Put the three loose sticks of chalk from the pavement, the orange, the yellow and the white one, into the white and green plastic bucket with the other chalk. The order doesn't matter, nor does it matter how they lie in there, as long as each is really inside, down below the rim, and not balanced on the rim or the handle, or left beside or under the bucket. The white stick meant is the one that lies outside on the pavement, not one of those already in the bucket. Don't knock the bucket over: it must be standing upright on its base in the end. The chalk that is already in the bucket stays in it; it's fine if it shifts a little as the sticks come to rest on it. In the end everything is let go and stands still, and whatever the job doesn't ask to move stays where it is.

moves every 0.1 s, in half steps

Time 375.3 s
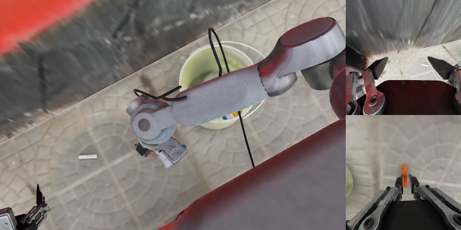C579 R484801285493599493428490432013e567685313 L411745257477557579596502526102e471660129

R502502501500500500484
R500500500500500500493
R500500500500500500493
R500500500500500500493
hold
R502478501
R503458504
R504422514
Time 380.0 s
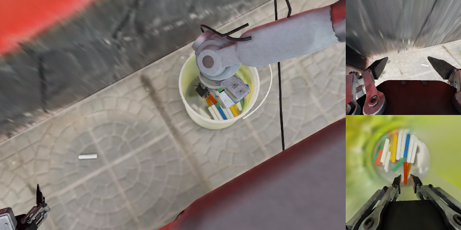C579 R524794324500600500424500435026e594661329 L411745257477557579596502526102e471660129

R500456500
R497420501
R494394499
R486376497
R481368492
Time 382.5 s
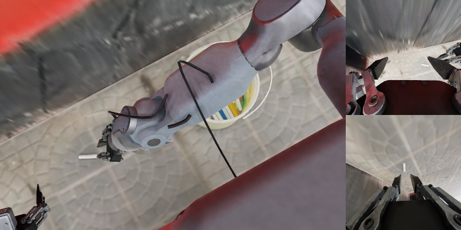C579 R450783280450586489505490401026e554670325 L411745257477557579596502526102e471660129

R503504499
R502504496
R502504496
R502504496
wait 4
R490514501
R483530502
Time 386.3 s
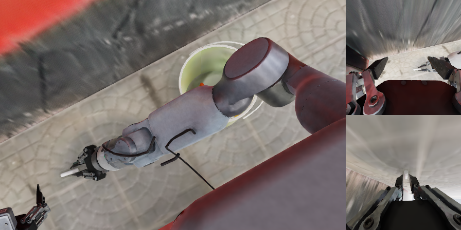C579 R429801268432571483534511407013e543686305 L411745257477557579596502526102e471660129

R500504500498502499484
R502502505500502500492
R503502504501500498493
R502502501501500498493
hold
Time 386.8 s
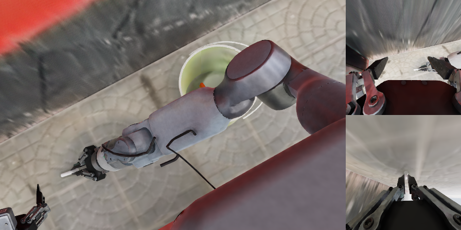C579 R429801268432572483534510406009e545686305 L411745257477557579596502526102e471660129

R507478504
R511456508
R526418519
R540394524500502500493
R555382530499506490493e584458568
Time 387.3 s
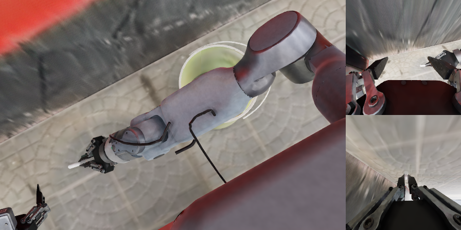C579 R439787274436575486532510406009e555680316 L411745257477557579596502526102e471660129

R559374530497508485493e580456559
R563372534499514481493
R569378540501516478493
R571388536499514477493
R572396544499514477493e528422554
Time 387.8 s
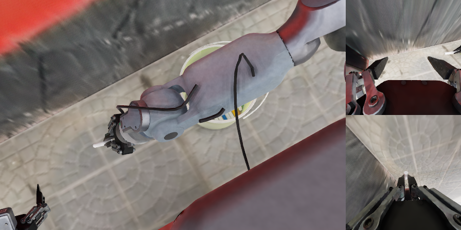C579 R459761284453588493520502402009e572668328 L411745257477557579596502526102e471660129

R576408548501514478493e501378573
R580414557505510478493
R594424562504512475493
R602430564504514472493e508350548
R608444570504514472493e513350534
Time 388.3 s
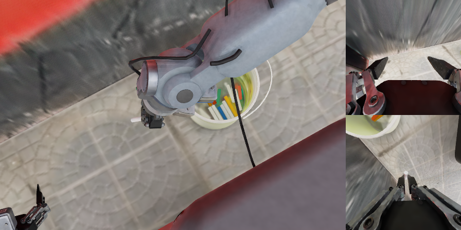C579 R484742298476597497506498400009e574637342 L411745257477557579596502526102e471660129

R610454578505514473493
R618476580505514471493
R621494575504514472493e516390500
R612520570502512479493
R603538565501508485493
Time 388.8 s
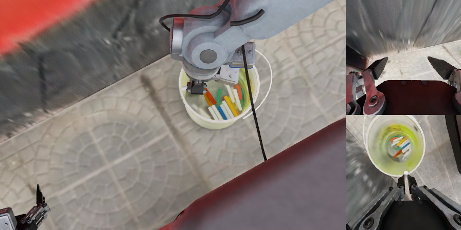C579 R513741315497600500494500400009e581613344 L411745257477557579596502526102e471660129

R576544544500506491493
R550538529e501482498
R522520510e486480501
R511504508
R498498504
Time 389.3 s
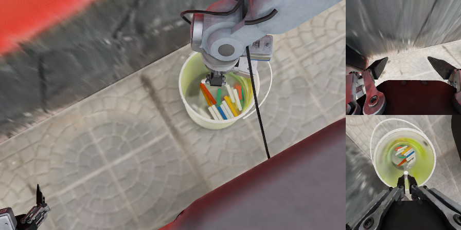C579 R522747320500600500492500400009e584611343 L411745257477557579596502526102e471660129

hold
hold
R499524502
R499548502
R506588497e441538509
R505614496e425552507
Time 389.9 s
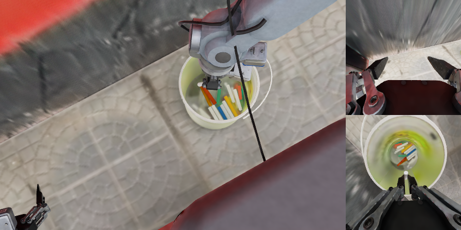C579 R520759320498600500492500400009e577617344 L411745257477557579596502526102e471660129

R512632499
R512640499
R510622499
R510602499
R506570501e465546488
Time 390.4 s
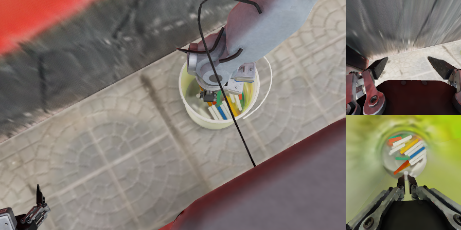C579 R521787320499600500492500400009e565635343 L411745257477557579596502526102e471660129

R507546499e473528492
R504522500501500498518
R504512497501500498518
R502506496500500500515
R503502499498500499505
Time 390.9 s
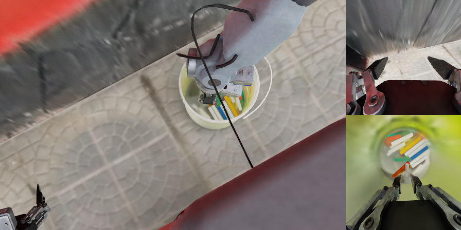C579 R521792320500600500492500400025e562638342 L411745257477557579596502526102e471660129

R503502499
hold
hold
hold
R503476499
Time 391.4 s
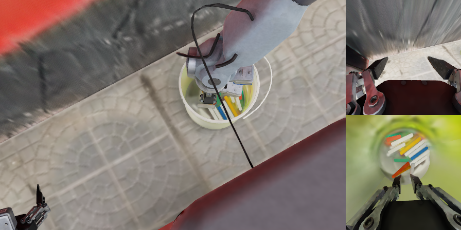C579 R522791320500600500493500400026e563637342 L411745257477557579596502526102e471660129

R501452498
R497410501
R496382500
R493362496501500503540
R496356491501500503540
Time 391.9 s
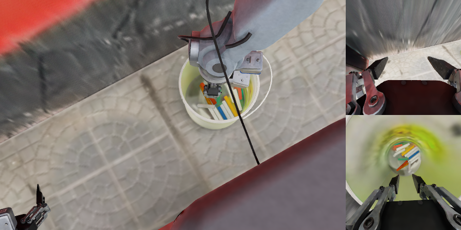C579 R523766320501600500492501400046e570619344 L411745257477557579596502526102e471660129

R502362480499498502540e528380495
R505372473499498502540e518380487
R511404476502498501535
R511432479502500501522
R508468486499500502508e499460490
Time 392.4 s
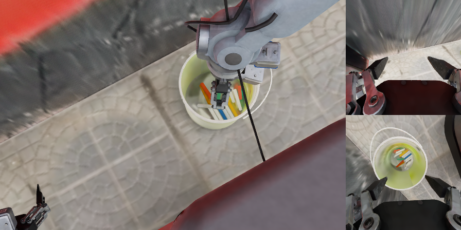C579 R524742315500600500492500400101e576598342 L411745257477557579596502526102e471660129

R503488495e487474495
R504498502
hold
hold
hold
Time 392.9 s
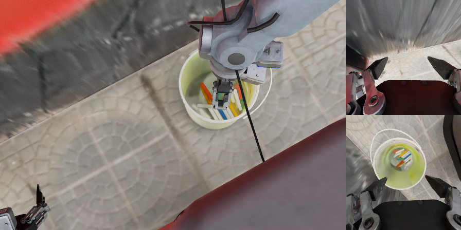C579 R525742315500600500492500400102e574595341 L411745257477557579596502526102e471660129

hold
hold
hold
hold
hold
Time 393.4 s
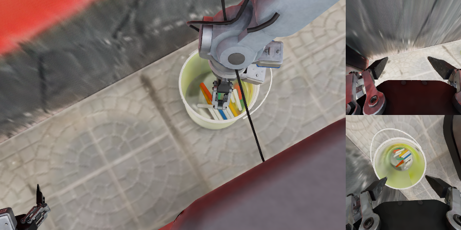C579 R525741315500600500492500400102e574595341 L411745257477557579596502526102e471660129

hold
hold
hold
hold
hold
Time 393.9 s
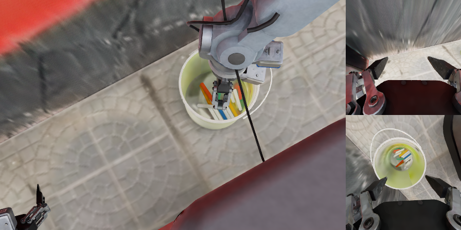C579 R525741315500600500492500400102e574595341 L411745257477557579596502526102e471660129

done
